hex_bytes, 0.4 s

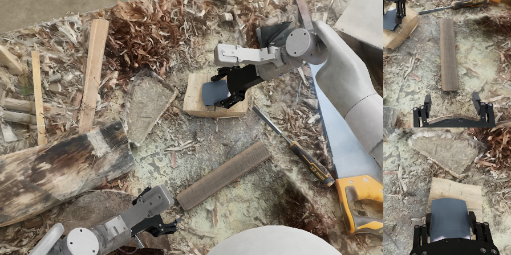R 67 1099 403, -69 72 -11, -11 4 99, 60. L -56 1035 114, 58 71 40, 56 0 -83, 69. Camera 1164, 0 96 27, 100 0 0

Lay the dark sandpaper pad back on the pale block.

7F980680281080580A000800800800800800800000
